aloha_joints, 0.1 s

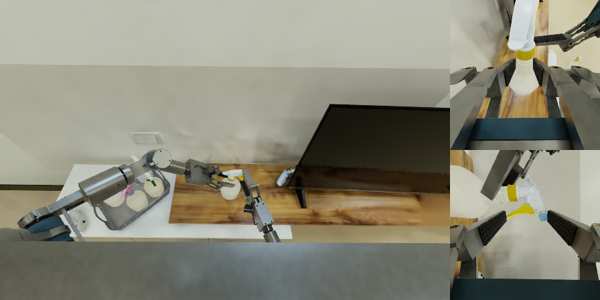R joints 94 -96 -100 -39 -13 -47 -83, 477 -76 278, 94 34 2, 0 -4 100, 78. L joints -112 -88 141 -61 -64 40 64, 485 -25 220, 14 -76 -64, -99 -17 -1, 34. Torso joints 12. Base. Camera 53 0 1040, 59 0 -81, 0 -100 0
[-1.956, -1.537, 2.463, -1.061, -1.119, 0.697, 1.109, 0.37, 1.646, -1.668, -1.748, -0.681, -0.227, -0.815, -1.454, 0.83, 0.012, 0.000, 0.000, 0.000]

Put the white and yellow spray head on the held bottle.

[-1.956, -1.537, 2.463, -1.060, -1.119, 0.697, 1.109, 0.31, 1.663, -1.671, -1.743, -0.635, -0.227, -0.844, -1.460, 0.76, 0.012, 0.000, 0.000, 0.000]
